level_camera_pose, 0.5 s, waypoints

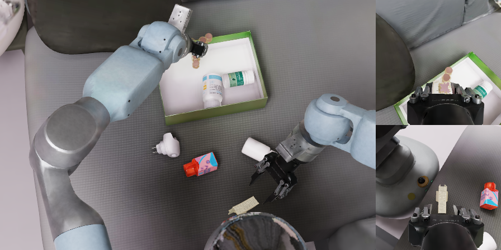R 170 1372 388, -40 87 -28, -58 0 82, 52. L 24 1355 785, 28 84 47, 89 -4 -45, 42. Camera 1477, 0 92 38, 100 0 0
R542843347460587472442500582052 L506839446528584547589496455042

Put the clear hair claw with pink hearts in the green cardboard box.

R540849345461587471441501581053 L507846446528584547589496455031
